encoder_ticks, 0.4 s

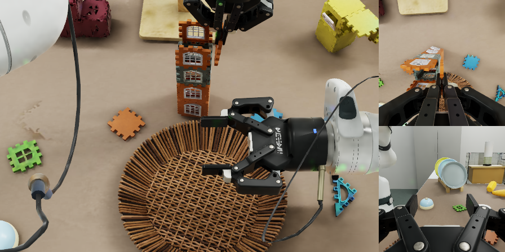R joints -4 -2 21 -149 103 97 -149, 362 -5 186, -5 100 1, 100 5 0, 72. L joints -25 29 -23 -74 16 97 -43, 547 -25 198, 3 10 -99, -5 -99 -10, 6. Camera -7 2 867, 50 2 -86, 4 -100 0
2000,2027,2285,350,3225,3153,354,72,1765,2374,1787,1206,2227,3151,1558,6

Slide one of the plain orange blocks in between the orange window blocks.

2000,2027,2285,350,3225,3153,354,72,1766,2370,1789,1199,2218,3155,1562,0
